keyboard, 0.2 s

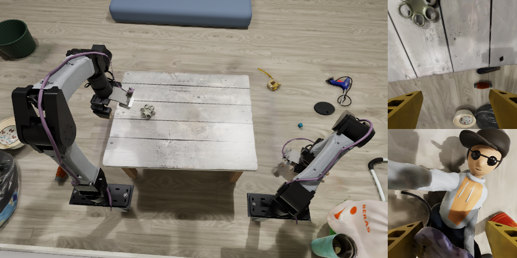R 551 1088 370, 28 93 24, 37 -33 87, 72. L -304 729 470, -1 100 0, -18 0 -98, 77. Camera 1137, 1 89 45, 100 -1 0

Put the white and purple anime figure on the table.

R> w1 x7 L> z2
